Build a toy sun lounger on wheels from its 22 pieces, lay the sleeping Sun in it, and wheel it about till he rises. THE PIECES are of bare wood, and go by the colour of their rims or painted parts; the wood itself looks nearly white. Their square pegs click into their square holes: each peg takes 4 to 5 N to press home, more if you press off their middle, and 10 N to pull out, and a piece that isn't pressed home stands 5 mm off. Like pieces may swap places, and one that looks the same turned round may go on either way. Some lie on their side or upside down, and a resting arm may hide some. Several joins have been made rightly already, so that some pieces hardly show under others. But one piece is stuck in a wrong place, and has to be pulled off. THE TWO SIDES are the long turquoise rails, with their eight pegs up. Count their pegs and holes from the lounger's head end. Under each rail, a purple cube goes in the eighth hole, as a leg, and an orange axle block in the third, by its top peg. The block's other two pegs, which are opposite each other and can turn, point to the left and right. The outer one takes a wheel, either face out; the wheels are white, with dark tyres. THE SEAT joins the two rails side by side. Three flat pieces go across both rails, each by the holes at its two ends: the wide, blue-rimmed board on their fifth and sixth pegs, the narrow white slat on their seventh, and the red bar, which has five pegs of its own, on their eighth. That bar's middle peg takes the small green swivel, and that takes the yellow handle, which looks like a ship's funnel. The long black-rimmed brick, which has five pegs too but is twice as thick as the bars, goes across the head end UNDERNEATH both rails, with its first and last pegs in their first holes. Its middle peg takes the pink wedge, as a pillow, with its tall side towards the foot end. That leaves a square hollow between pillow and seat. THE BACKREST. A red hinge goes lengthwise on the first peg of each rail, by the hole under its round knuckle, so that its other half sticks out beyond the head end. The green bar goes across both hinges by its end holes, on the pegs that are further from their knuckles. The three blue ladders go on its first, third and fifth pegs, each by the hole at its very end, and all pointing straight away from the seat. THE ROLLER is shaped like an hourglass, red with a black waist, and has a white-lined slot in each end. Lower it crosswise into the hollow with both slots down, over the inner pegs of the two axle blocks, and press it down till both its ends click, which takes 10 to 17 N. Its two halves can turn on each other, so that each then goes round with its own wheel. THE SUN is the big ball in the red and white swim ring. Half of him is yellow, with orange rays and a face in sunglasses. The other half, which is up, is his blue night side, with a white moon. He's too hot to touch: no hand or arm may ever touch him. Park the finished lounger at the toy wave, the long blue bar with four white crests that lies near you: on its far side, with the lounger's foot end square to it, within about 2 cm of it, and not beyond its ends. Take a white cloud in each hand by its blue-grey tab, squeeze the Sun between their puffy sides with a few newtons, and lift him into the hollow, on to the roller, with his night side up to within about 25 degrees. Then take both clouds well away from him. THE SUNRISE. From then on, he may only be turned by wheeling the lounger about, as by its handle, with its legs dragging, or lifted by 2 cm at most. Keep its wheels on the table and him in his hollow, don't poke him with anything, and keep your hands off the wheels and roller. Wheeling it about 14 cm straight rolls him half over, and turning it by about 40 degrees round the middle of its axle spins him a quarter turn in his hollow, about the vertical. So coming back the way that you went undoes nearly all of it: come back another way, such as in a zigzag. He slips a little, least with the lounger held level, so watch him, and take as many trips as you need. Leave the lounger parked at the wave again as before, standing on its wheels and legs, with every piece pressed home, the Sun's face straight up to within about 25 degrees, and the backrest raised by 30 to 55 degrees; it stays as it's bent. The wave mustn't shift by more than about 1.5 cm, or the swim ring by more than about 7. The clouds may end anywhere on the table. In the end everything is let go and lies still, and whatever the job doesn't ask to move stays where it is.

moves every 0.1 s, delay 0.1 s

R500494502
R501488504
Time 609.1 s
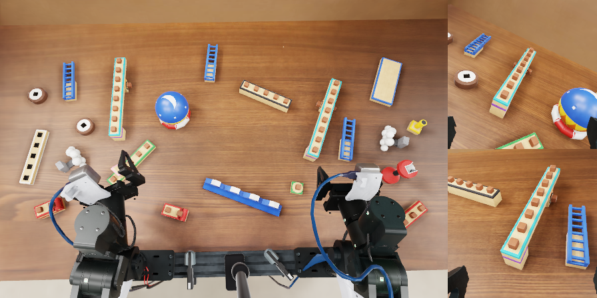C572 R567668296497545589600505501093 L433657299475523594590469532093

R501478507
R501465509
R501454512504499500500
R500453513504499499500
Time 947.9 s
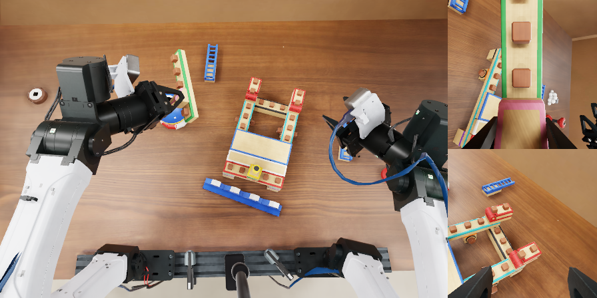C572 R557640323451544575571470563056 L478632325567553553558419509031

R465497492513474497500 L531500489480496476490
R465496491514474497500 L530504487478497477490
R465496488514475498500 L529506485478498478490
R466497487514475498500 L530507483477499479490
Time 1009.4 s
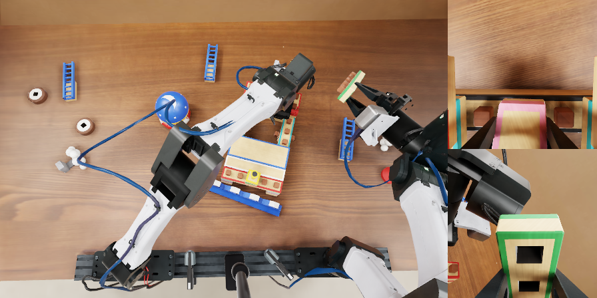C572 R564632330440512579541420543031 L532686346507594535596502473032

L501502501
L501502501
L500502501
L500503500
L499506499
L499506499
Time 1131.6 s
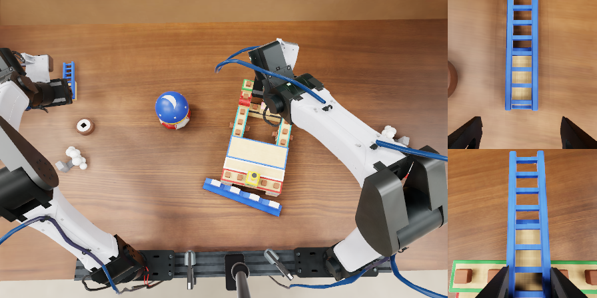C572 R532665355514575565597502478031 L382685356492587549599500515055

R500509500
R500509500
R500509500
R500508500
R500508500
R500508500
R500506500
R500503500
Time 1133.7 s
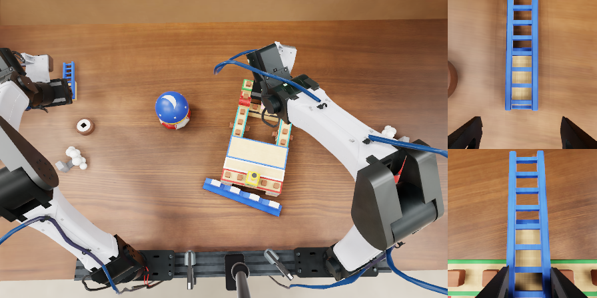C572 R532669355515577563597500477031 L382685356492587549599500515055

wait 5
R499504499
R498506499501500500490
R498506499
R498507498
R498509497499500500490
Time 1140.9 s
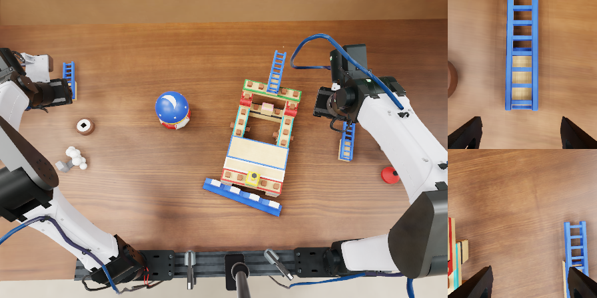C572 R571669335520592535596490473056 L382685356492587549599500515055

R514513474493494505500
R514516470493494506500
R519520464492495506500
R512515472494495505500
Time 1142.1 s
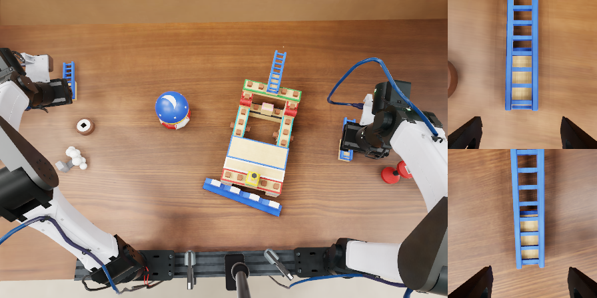C572 R586682315510598518597495476056 L382685356492587549599500515055

R499506490500497504500
R498506490500497504500
R498506490500497504500
R498506491501497504500
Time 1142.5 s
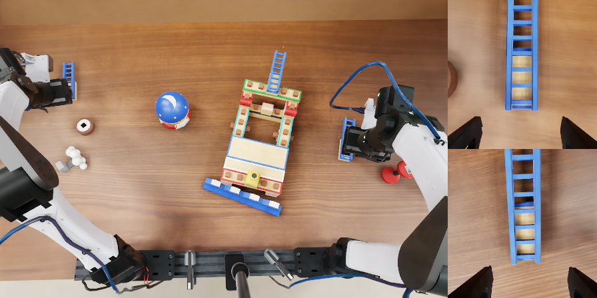C572 R587684312508598516597496476056 L382685356492587549599500515055

R497503493501497503500
R496501495501497503500
R496501496501497503500
R496501496502497503500
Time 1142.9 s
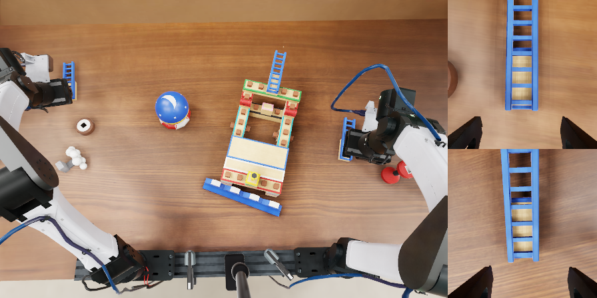C572 R587684311507599515597497476056 L382685356492587549599500515055

R496501496501497503500
R496500497501498502500
R497500499
hold
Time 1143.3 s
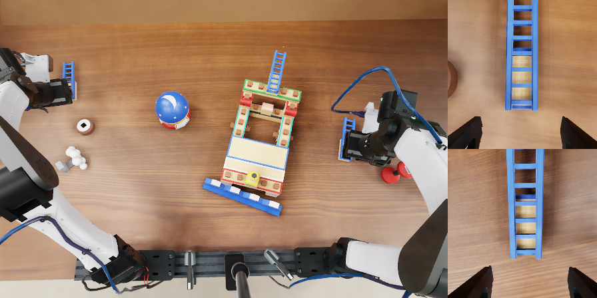C572 R586684311504599517598499478056 L382685356492587549599500515055

hold
hold
hold
R499510500499500500500
R498518500
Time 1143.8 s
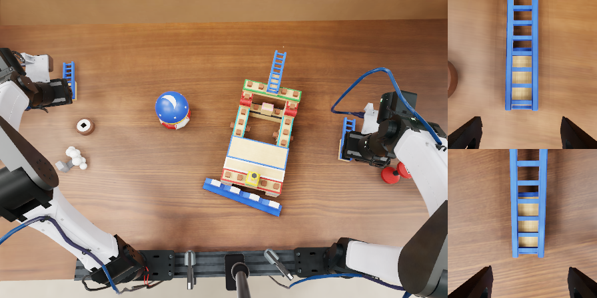C572 R586685310504598517598500478056 L382685356492587549599500515055

R498518498497499501500
R498520497496499501500
R498520499496500501500
R499520499497500501500
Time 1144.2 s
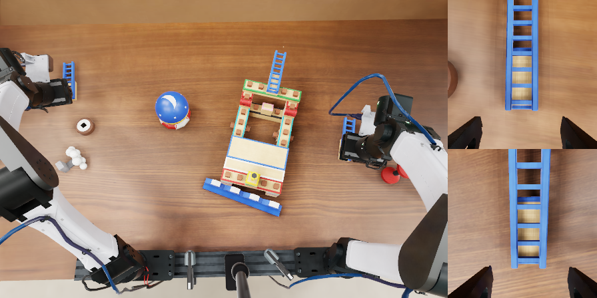C572 R586689311504598518598500479056 L382685356492587549599500515055

R498518498496500501500
R498516498497500501500
R498516499497500501500
R498515498497500501500
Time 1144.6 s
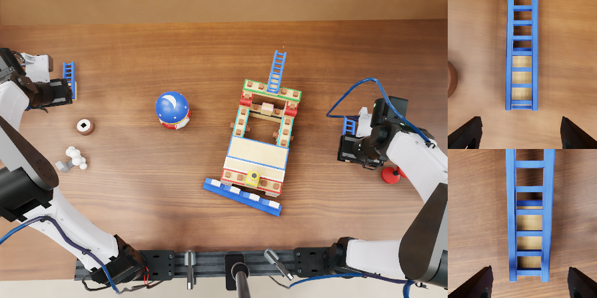C572 R586692312504598518598500479056 L382685356492587549599500515055

R499512500497500500500
R499509503499500500500
R499507503
R499507500
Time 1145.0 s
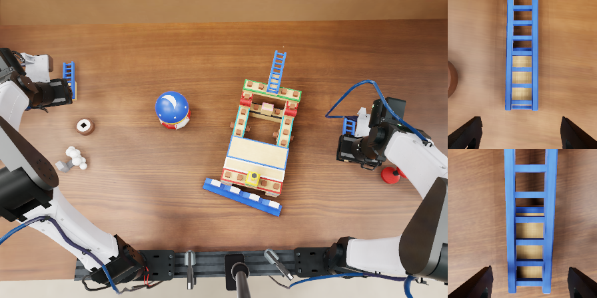C572 R587694313504598519598500479056 L382685356492587549599500515055

R498507498497500500500
R498507498497500500500
R498507498497500500500
R499507498497500500500
R499506498
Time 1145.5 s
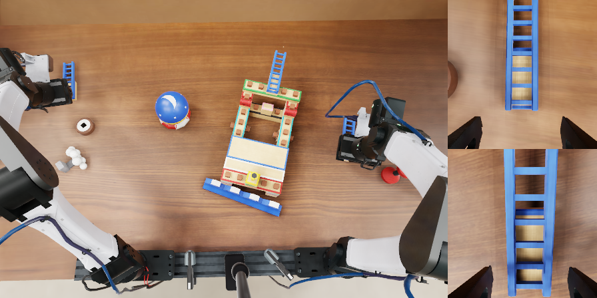C572 R587695313504598519598500479056 L382685356492587549599500515055

R500503499
hold
hold
R500500501500500500460
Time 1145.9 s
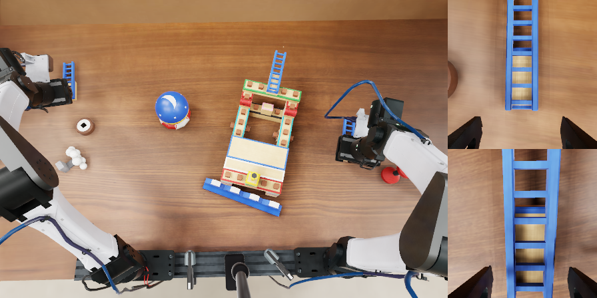C572 R586696312504598517598500479056 L382685356492587549599500515055

R499500500500500500460
R500500501500500500466
R500500501500500500470
R500500501500500500470
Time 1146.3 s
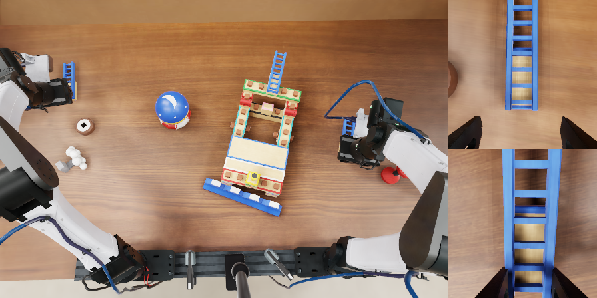C572 R586696312504598517598500479031 L382685356492587549599500515055

R500500501500500500470
R500495500
R500490500
R500482501
R501473502
R503468506503501499490
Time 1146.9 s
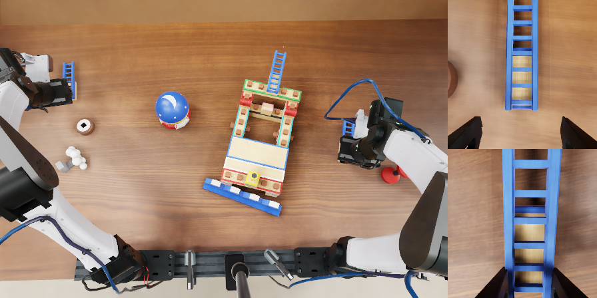C572 R586695310503599513598500479031 L382685356492587549599500515055

R504464512506501499490
R505470513507501498490
R504478511506501499490
R504485508505501499490
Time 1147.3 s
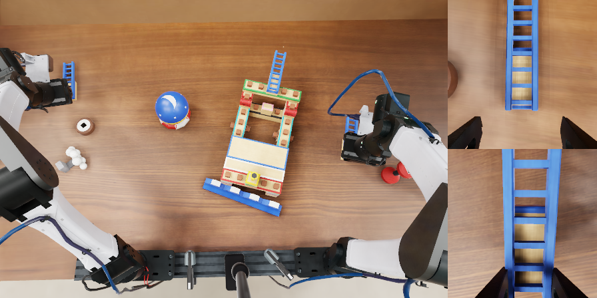C572 R586689311503599514598500479031 L382685356492587549599500515055

R504486508505501499490
R504486508505501499490
R504486508505501499490
R503487507504501499490
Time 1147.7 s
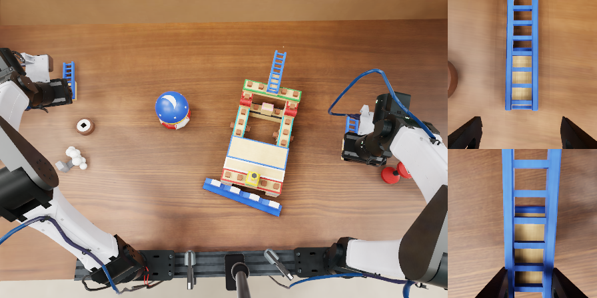C572 R586688311503599514598500479031 L382685356492587549599500515055

R502492505
R501497502
hold
hold
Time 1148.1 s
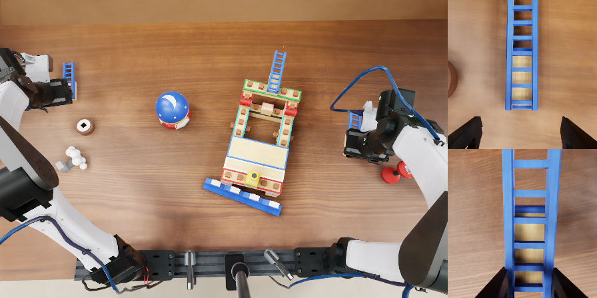C572 R586686312504598517598500479031 L382685356492587549599500515055

R495493511
R490486521
R486482532
R482486533
R482488531
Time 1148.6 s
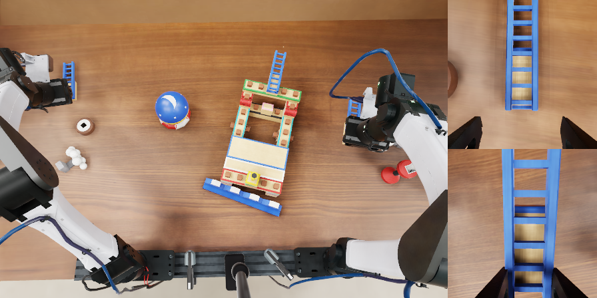C572 R583679320503598519598501479031 L382685356492587549599500515055

R480488530
R479488530
R478489529
R476490528
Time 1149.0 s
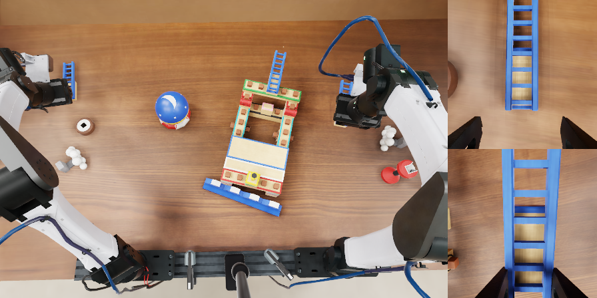C572 R576672331503598519598501480031 L382685356492587549599500515055

R474490526
R472491526498502500490
R470492524
R469493522
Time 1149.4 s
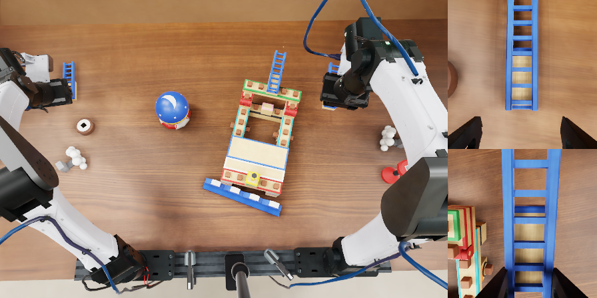C572 R566665339502598519598502480031 L382685356492587549599500515055

R470495519
R480500515
R484504512499503499490
R486506509498503498490
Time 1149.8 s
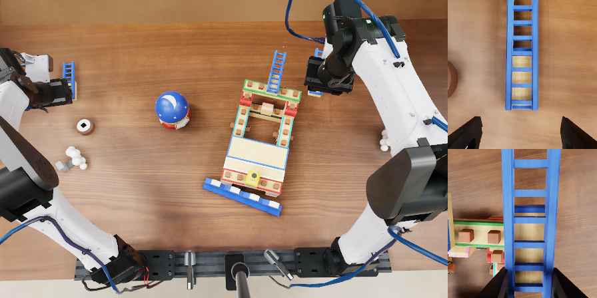C572 R557659345501598520598503480031 L382685356492587549599500515055

R484507507498502498490
R485508507498501498490
R489509506497501498490
R493509505497501498490
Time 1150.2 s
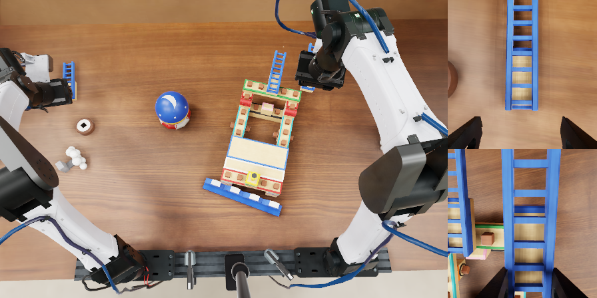C572 R552658348501598520598503478031 L382685356492587549599500515055

R494512504497501498490
R493514504497500498490
R492516504497500498490
R492518503497500498490
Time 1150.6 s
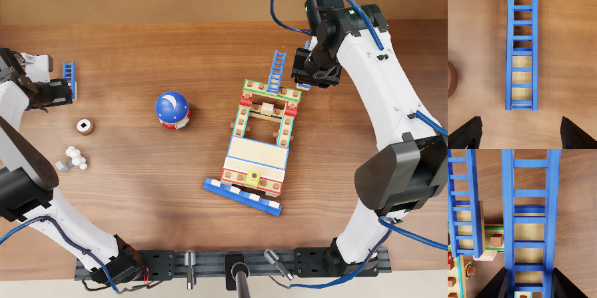C572 R549657349501598520597503478031 L382685356492587549599500515055

R495516503497500498490
R498514503498500498490
R500514503498500498490
R500513503498500498490
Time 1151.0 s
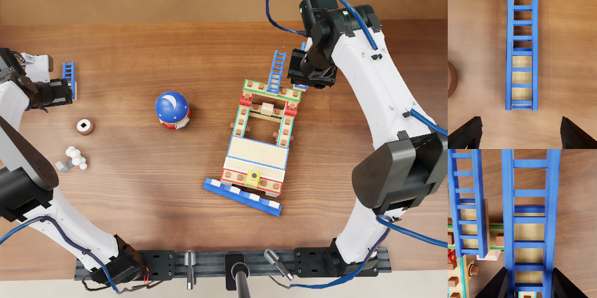C572 R548658349501598520597503478031 L382685356492587549599500515055

R500513503498500498490
R500513503498500498490
R500512502498500498490
R500508500
R500504499
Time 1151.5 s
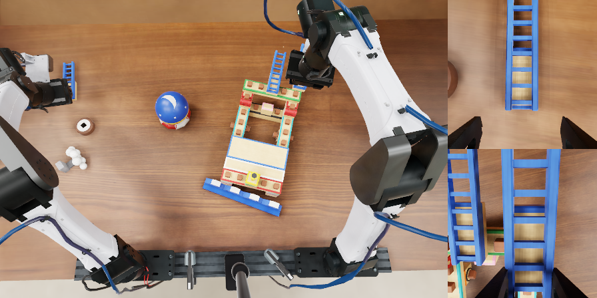C572 R548661349503598519597501478031 L382685356492587549599500515055

R500502499
R500503499
R500503499
R500503498
R500503498
R500502498
R500502498
R500502499
R500502499
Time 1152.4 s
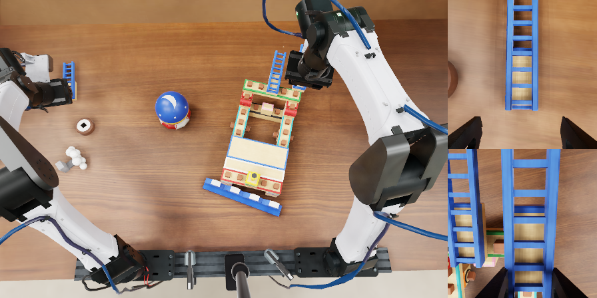C572 R548661349503598518597501478031 L382685356492587549599500515055

hold
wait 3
R501505500
R502509500
R502508499
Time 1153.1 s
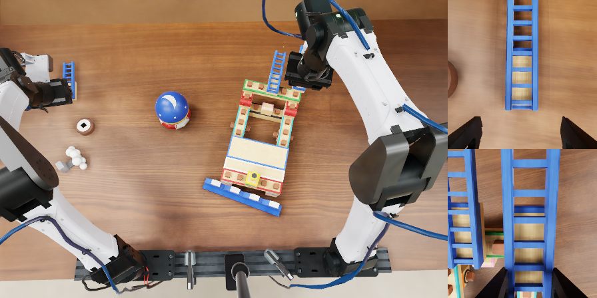C572 R548663349503598518597501478031 L382685356492587549599500515055

R502506499500501500490
R502505500
R502505500
R502504500
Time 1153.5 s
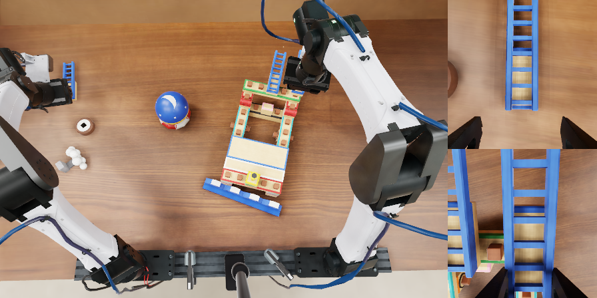C572 R548666349503598517597500477031 L382685356492587549599500515055

R502503501
R502503501
R502501501
R502498500
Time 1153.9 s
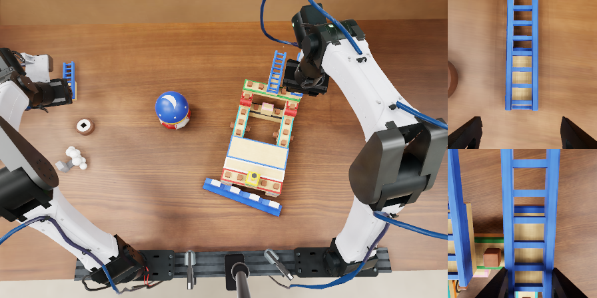C572 R548669349504598517597500477031 L382685356492587549599500515055

R502497500
R501496500
R501496500
R501496500
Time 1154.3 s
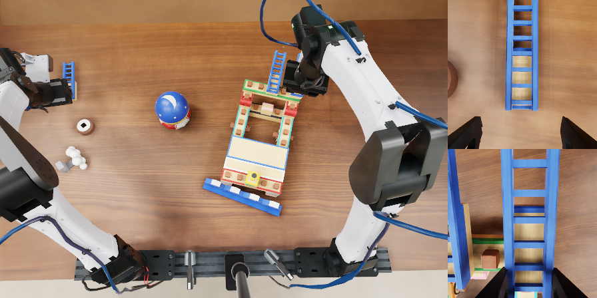C572 R548669349504598517597500477031 L382685356492587549599500515055

R501496500
R501496500
R501496500
R500496500
R500496500
R499496500
R499496500
R500495500500501501490
R500494500
R500494500
R499494501
R499494501
R499494501
R500494501
R500494502
R500494502
R500495502
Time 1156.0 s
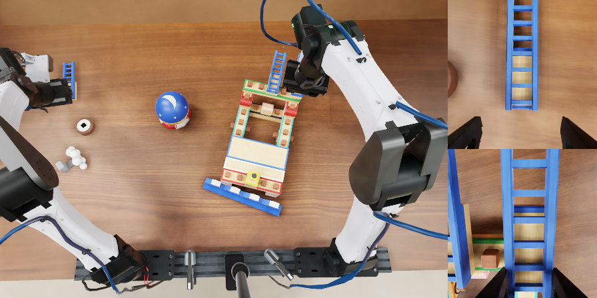C572 R548669348504599516597500476031 L382685356492587549599500515055

R500497504
R500498504
R500499503
R500500502
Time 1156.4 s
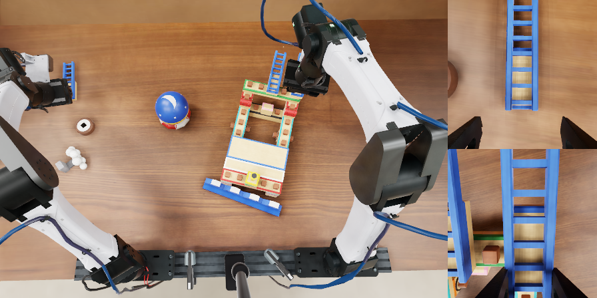C572 R548668348504599516597500476031 L382685356492587549599500515055

hold
hold
hold
hold
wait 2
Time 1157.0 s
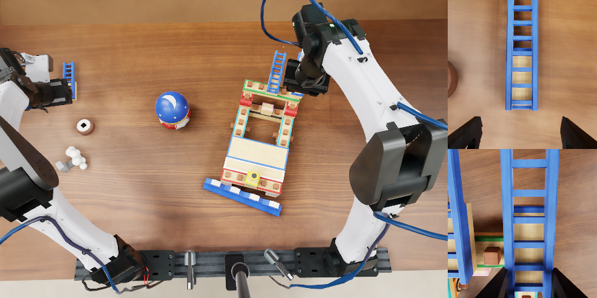C572 R548668349504598517597501476031 L382685356492587549599500515055

R501500501
R500501501
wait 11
R500503500
R500505500
R500507499498500499490
R500508497497500499490
R500510497497500499490
